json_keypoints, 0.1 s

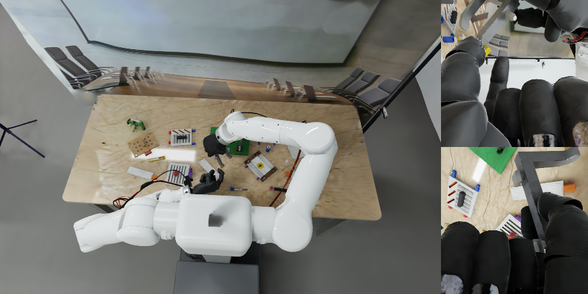R 390 12 213, -13 -31 -94, -11 -94 32, 11, tips 14 -134 183, 14 -155 183, -3 -130 114, 11 -124 105, 25 -126 96. L 298 17 204, 88 -29 -37, -6 -84 54, 20, tips -12 142 199, -12 159 186, -25 138 99, -4 131 97, 12 130 94. Camera -166 -34 1308, 47 3 -88, 5 -100 -1
{"right": {"points": [405.3, 48.9, 326.2, 391.7, 26.0, 208.1, 388.4, -3.0, 218.1], "thumb": [13.9, -134.3, 183.4], "index": [13.9, -155.4, 183.4], "middle": [-3.4, -130.3, 114.1], "ring": [11.1, -123.9, 105.2], "little": [24.9, -126.5, 96.4]}, "left": {"points": [192.3, 51.9, 247.7, 297.0, -0.1, 214.3, 299.3, 33.2, 193.0], "thumb": [-12.3, 141.6, 199.3], "index": [-12.0, 159.2, 186.0], "middle": [-24.7, 138.2, 98.8], "ring": [-3.8, 130.5, 97.4], "little": [11.7, 129.6, 93.7]}}

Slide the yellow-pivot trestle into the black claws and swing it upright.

{"right": {"points": [416.6, 61.8, 345.5, 410.4, 31.3, 229.2, 408.7, 12.5, 235.9], "thumb": [13.7, -134.2, 183.5], "index": [13.8, -155.7, 183.6]}, "left": {"points": [194.9, 51.8, 245.3, 300.3, 2.4, 209.4, 301.8, 38.9, 188.4], "thumb": [-11.8, 141.9, 199.1], "index": [-11.8, 158.7, 185.8]}}
